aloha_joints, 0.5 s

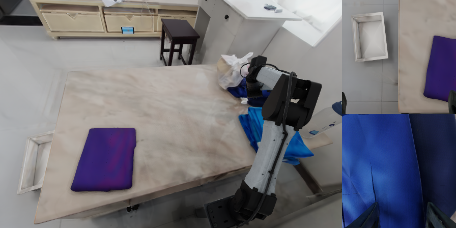R joints -30 140 115 -34 32 74, 458 -658 501, 11 -67 -73, -89 25 -37, 46. L joints 14 77 98 -84 7 11, 276 336 756, 48 0 -88, 2 -100 1, 98. Camera 55 -1 1011, 54 -24 -80, -25 -96 12
[0.237, 1.342, 1.715, -1.460, 0.116, 0.185, 1.00, -0.523, 2.445, 2.012, -0.599, 0.550, 1.294, 0.46]

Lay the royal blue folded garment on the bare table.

[0.237, 1.342, 1.715, -1.460, 0.116, 0.185, 1.00, -0.518, 2.430, 1.931, -0.561, 0.540, 1.272, 0.25]
